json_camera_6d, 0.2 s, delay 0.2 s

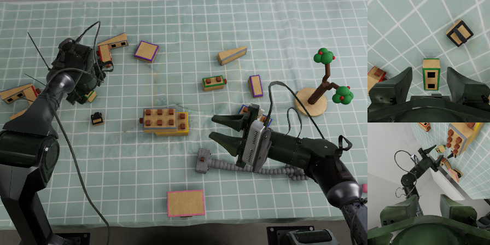R 71 12 672, -90 -28 35, -10 88 46, 35. L -276 -93 902, -16 25 95, -53 79 -30, 58. Camera 856, 0 -38 -93
{"right": {"position": [0.071, 0.012, 0.672], "rotation": [0.434, -0.375, 0.819, -0.098, 0.885, 0.456], "gripper": 0.035}, "left": {"position": [-0.276, -0.093, 0.902], "rotation": [0.832, 0.555, -0.012, -0.533, 0.792, -0.298], "gripper": 0.058}}

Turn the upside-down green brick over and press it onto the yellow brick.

{"right": {"position": [0.070, 0.013, 0.674], "rotation": [0.423, -0.369, 0.827, -0.097, 0.889, 0.447], "gripper": 0.035}, "left": {"position": [-0.278, -0.083, 0.922], "rotation": [0.836, 0.548, -0.021, -0.526, 0.790, -0.316], "gripper": 0.057}}
